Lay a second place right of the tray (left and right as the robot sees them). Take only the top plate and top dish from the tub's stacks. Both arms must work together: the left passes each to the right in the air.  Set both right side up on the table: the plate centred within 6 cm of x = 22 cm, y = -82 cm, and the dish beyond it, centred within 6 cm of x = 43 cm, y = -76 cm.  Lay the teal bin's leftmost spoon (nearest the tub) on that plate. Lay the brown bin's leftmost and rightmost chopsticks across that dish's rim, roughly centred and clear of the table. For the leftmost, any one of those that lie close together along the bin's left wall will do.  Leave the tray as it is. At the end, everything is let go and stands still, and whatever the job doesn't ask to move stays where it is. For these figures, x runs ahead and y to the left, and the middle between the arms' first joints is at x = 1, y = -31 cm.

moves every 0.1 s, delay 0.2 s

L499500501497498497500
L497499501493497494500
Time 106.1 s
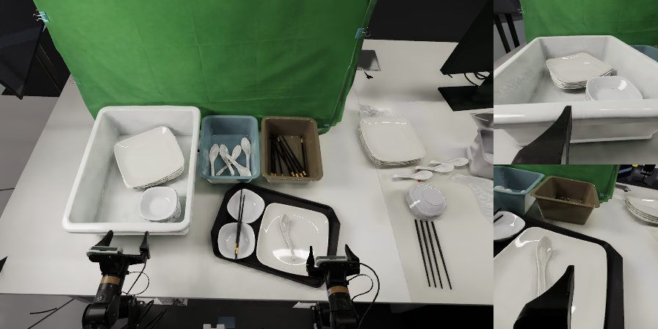C558 R567731324505538592599485500100 L417720330501519598600500499100

L497498502488495490489
L497497503485494486489
L498496505484493483487
L500496506483493482491
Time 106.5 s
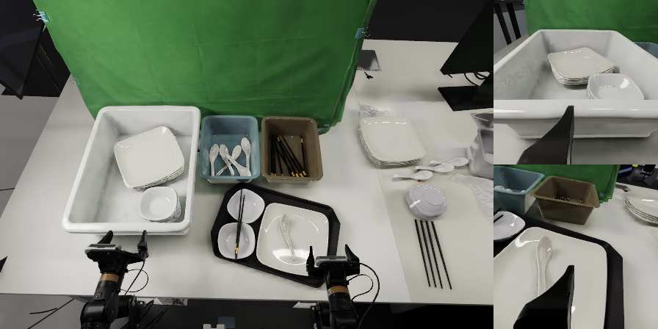C558 R567731324505538592599485500100 L415720330499529596600494503090

L502494508484494481488
L503494509484494480491
L504492510485494479488
L505492512485495478491
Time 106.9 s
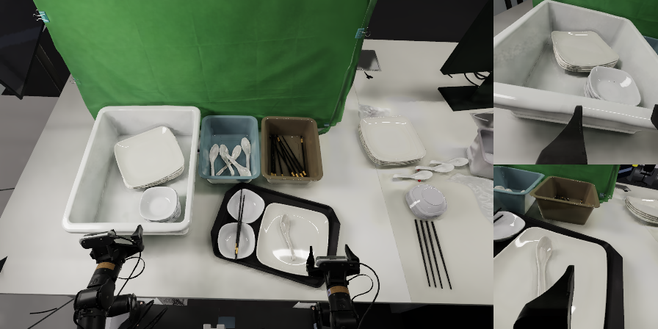C558 R567731324505538592599485500100 L415718332499546589596477513075

L505490514487496478488
L506488516488498478491
L506485518489499477487
L506483520490499477491
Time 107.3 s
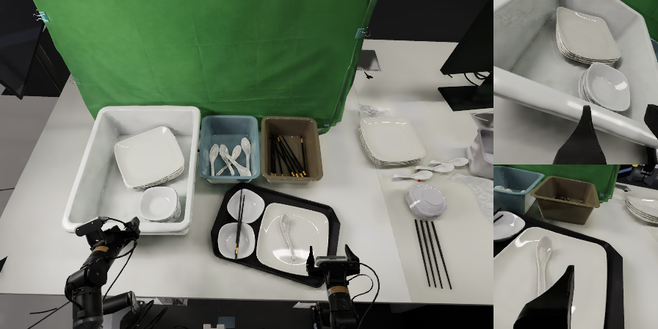C558 R567731324505538592599485500100 L415715336504559580587458526059

L504481522491500477487
L501480524492499476491
L499482527493500475486
L496484529493501475490
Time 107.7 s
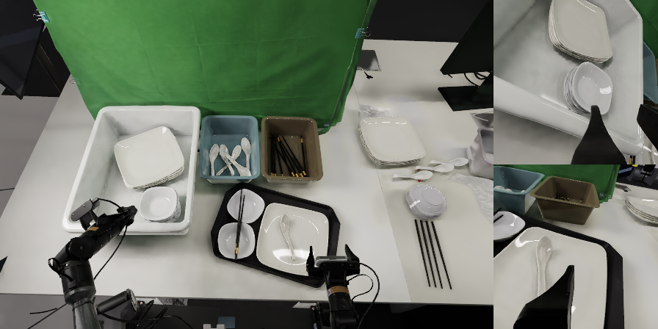C558 R567731324505538592599485500100 L416709343518565574575442533042

L495500531490505478486
L495514532488509481490
L498516523491509488495
L501523517492511493493
